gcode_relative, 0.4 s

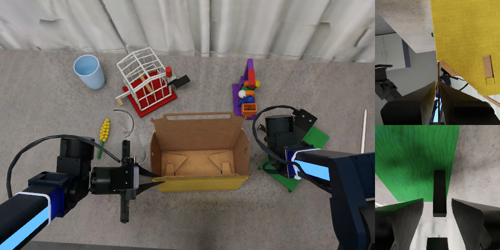R 432 -276 75, 49 -40 -78, 62 78 -1, 37. L 277 73 226, 10 -92 -37, 99 4 16, 6. Camera 138 -3 873, 39 2 -92, 2 -100 -2

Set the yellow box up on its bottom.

T1 G91 G1 X-0.1 Y0.4 Z-0.3 A0.0 B0.0 C0.0 S37.8
T2 G91 G1 X-0.2 Y-0.7 Z0.0 A0.0 B0.0 C0.0 S20.8
